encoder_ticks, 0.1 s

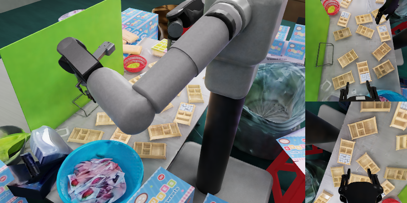R joints 56 37 -91 -117 -12 55 68, 241 -44 138, -5 10 -99, 91 42 0, 55. L joints -37 64 48 -98 -3 24 -76, 386 255 200, 1 -34 -94, -100 -2 0, 55. Camera -169 837 849, 39 -67 -64, -87 -50 -1
2680,2470,1015,721,1914,2668,2821,55,1624,2772,2592,938,2013,2317,1182,55

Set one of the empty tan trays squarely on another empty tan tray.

2682,2383,979,757,1890,2694,2821,54,1624,2772,2592,938,2013,2317,1182,54
